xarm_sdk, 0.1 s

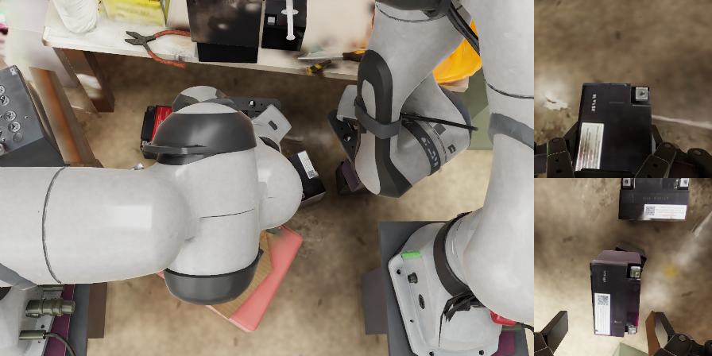R 252 -300 215, -1 -15 -99, 92 40 -7, 88. L 352 -25 64, 47 6 -88, -1 -100 -8, 70. Camera -108 6 1216, 29 -7 -95, -2 -100 7
right.set_servo_cartesian([251.5, -300.3, 215.4, -175.7, 7.8, 114.0])
right.set_gripper_position(846)
left.set_servo_cartesian([351.9, -25.2, 63.7, -175.0, -28.0, -3.0])
left.set_gripper_position(670)

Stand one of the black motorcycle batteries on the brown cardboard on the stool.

right.set_servo_cartesian([251.6, -300.3, 215.2, -175.7, 7.8, 114.0])
left.set_servo_cartesian([359.7, -37.0, 86.1, -175.0, -28.0, -3.5])
left.set_gripper_position(286)
